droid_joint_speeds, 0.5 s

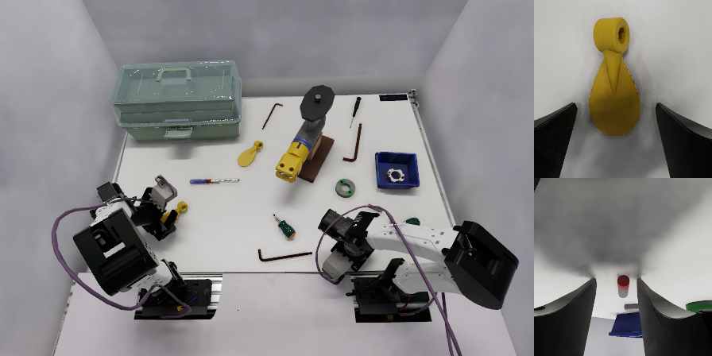R joints 51 71 27 -49 12 -84, 139 -240 13, 14 -17 -98, 70 71 -3, 40. L joints 35 80 34 -35 38 77, 220 366 23, 45 -43 -78, -69 -72 -1, 81. Camera -167 25 946, 50 2 -87, -1 -100 -2

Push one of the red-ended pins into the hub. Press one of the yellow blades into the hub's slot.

[-0.01, -0.01, 0.00, -0.02, -0.01, -0.01, 0.91, -0.01, 0.01, 0.01, 0.00, 0.00, -0.01, 0.40]
